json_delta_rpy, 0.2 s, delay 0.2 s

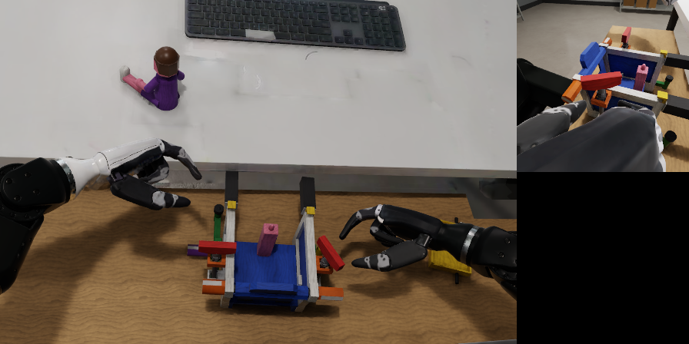R 390 -52 1, -30 87 -39, 95 32 -1, 36, tips -22 87 168, -23 142 175, -27 102 120, -46 104 116, -64 103 111. L 423 183 80, -25 -90 -36, 96 -27 0, 35, tips -6 88 165, -5 143 176, 7 99 121, 26 105 118, 44 109 116. Camera 8 192 713, 57 -13 -81, -2 -99 14

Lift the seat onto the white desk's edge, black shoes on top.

{"right": {"position": {"x": -1.1, "y": 0.4, "z": -2.6}, "rotation": {"roll": -1.3, "pitch": -0.5, "yaw": -1.5}, "grip": 0.37}, "left": {"position": {"x": -9.4, "y": -1.1, "z": -22.9}, "rotation": {"roll": 2.3, "pitch": -0.5, "yaw": 0.4}, "grip": 0.37}}
